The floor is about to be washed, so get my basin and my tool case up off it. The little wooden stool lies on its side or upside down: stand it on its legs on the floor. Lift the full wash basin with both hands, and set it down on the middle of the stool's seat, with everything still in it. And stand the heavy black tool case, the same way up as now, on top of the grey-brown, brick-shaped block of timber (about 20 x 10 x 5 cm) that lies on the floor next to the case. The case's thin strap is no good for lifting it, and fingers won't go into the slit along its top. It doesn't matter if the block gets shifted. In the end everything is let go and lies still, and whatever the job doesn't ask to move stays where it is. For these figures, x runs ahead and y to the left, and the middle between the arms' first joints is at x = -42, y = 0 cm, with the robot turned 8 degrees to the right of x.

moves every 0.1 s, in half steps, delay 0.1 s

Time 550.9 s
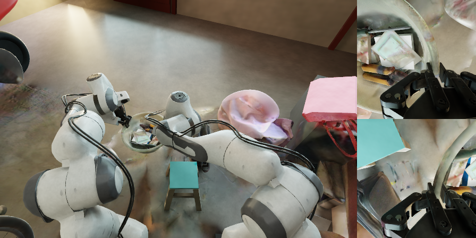C550 R492707385485598510409482537017e566617280 L436707407519598502408517535018e440617289

R619470375500490500490 L611466365
R619488375500490500490 L609482364498494500490
R615502376500490500490 L608496364
R613512377500490500490 L605504367
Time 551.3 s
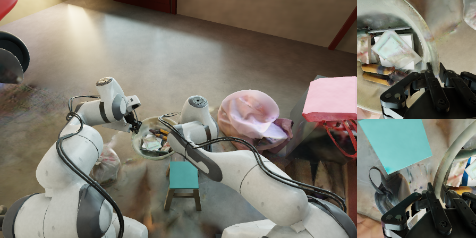C550 R508701372485598509408483535017e570618259 L452702393520598502408518534018e438617273

R610518379502490500490 L602508371
R610520383502490500490 L601510373
R609520385502490500490 L601510377502496500490
R609520387502492500490 L600508379
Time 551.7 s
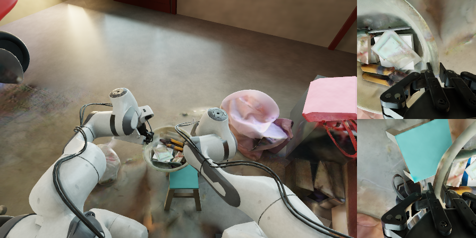C550 R524703358485599508408483534017e576623240 L467704377518598501407517532018e436619260

R598518399504492501490 L589506391
R586516408504492499490 L579506403505498497490
R567512429504492499490 L560504423505498495490
R551508444505492497490 L544502438505498495490
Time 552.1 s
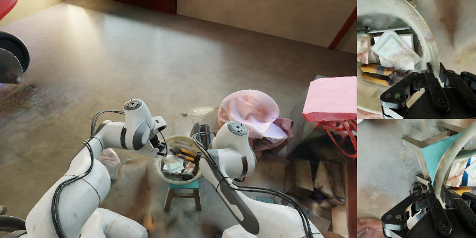C550 R537706345484598508407482533017e581632225 L480706364517599501406516531018e434622250

R532504464504492499490 L528498457505498495490
R522502476502492498490 L515496470
R514500485501494496490 L509494479
R511500488501494496490 L506494483
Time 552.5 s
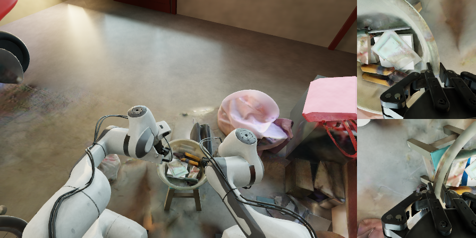C550 R541706341483598509407481532017e582638218 L484707360518598502406516531018e433624246

R511500488499494496490 L505496485
R511500488499494496490 L505496485
R510500490499494496490 L505494487
R508500492 L504494491
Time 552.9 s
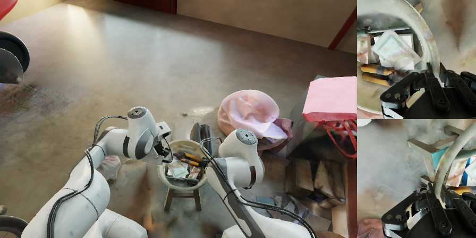C550 R542706340484598509407481532017e582638217 L484707359518598502406517530018e432625245

R507502495 L503494497
R505504497 L502494500
R502506498 L499496504
R502506500 L499496506
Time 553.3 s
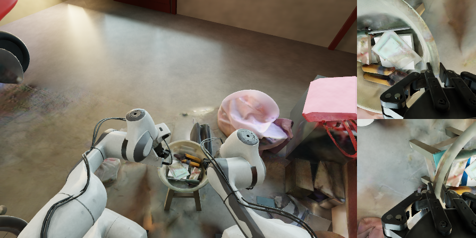C550 R542706339484598509406482530017e582639216 L485707357520598503406518530018e430626243

R500506500 L499496506
R500506500 L497496505
R500506500 L497496505
R500506500 L497496505
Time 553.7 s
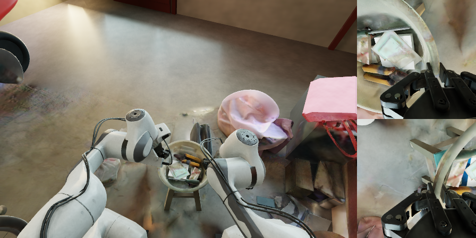C550 R543706339485598509406483529017e582639216 L485707357520598503406518530018e430626243

R500504500 L497496505
R500504500 L497496505
R500504500 L497496505
R500504500 L497496505
R500516500 L497508505
R500526500 L497520505
R498538500 L497532505
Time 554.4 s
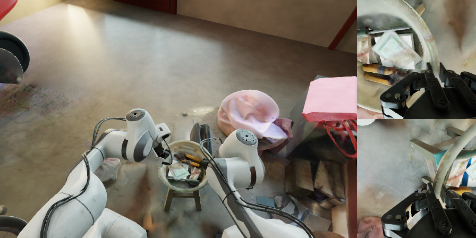C550 R543706339485598509406483530018e581639216 L485707357520598503406518531018e430626243

R500548502 L495542505
R499546504 L495544503
R500540502 L496542501
R500526502 L496530501
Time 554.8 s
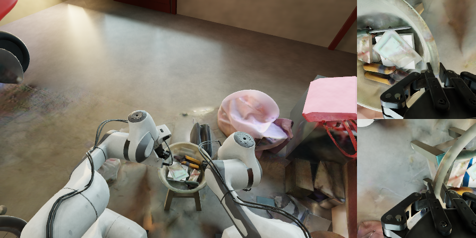C550 R542712339485599507406483531018e581638217 L485711358519598502407517531018e431625245

R499516504 L496518501
R499508504504498501526 L494512501502498498527
R500508502504498501526 L494512499502498498527
R500508502504498501526 L494512499502498498526
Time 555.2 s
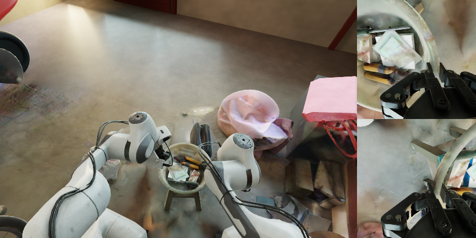C550 R543714339485599507406484530022e581638217 L485712359519598503407517531022e431625246

R496500507505502503518 L494518490498498500518
R495492511507502504509 L495522487496500501509
R494490511505502505500 L495522485
R494492507503502505500 L497520487
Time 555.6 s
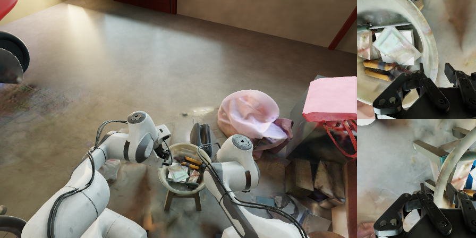C550 R543715339486599507406485529044e581638217 L485712359520598504407518531044e431625246

R495492503 L498514491
R494494499 L498506498
R495496497
R495498497
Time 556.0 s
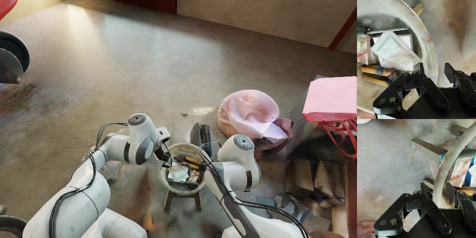C550 R543715340485598509406483530044e581638217 L485715358519598502406517531044e431625246

R497498497
hold
hold
hold
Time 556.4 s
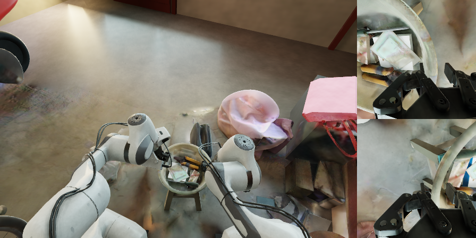C550 R543714340484598509406482529044e582638217 L484715358519598502406517531044e431625246

hold
hold
hold
hold
hold
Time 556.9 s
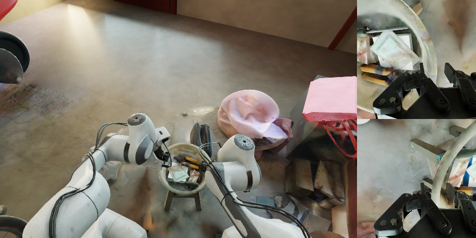C550 R543714340484598509406482530044e582638217 L484714358519598503406517531044e431625246

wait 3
R501488496 L500486498
R503474497 L496472499
R508444493 L488442497
R514414493500500498505 L483418492
R518394494502500498514 L478402489498500502514
R524388495502500498513 L474396488498500502514
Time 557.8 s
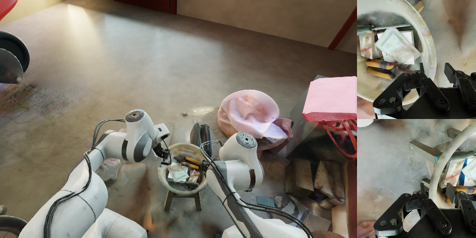C550 R542708338483598508406482530047e582640216 L484707359520598504407518531045e431626244

R523408497500502498511 L476416489497500503515
R524428501 L476438489495500503506
R521456505 L479466491495500505500
R519476506 L481486494495498505500
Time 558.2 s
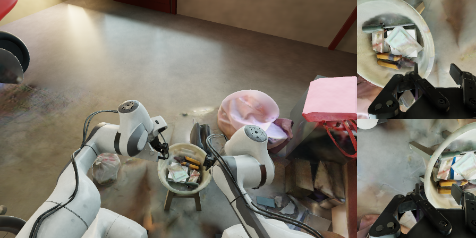C550 R544696337482598509406480529062e583642214 L483694358522597505407519531062e430628240

R517488508 L483498494494498507500
R515492507 L483502494494498507500
R515492507 L483502494494500507500
R515492507 L483502494494498507500
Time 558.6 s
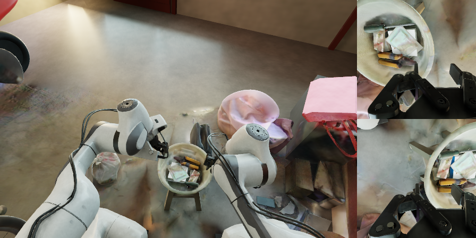C550 R544694337482598509406480529062e583642214 L482693358521598505407519531062e430628240

R513492507 L486500497495498505500
R507494506 L492500498
R503498505
hold
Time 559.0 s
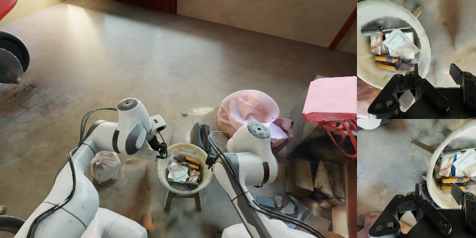C550 R546693337484598509407482531062e582641214 L480693357519598504406517531062e430628240

hold
hold
hold
hold
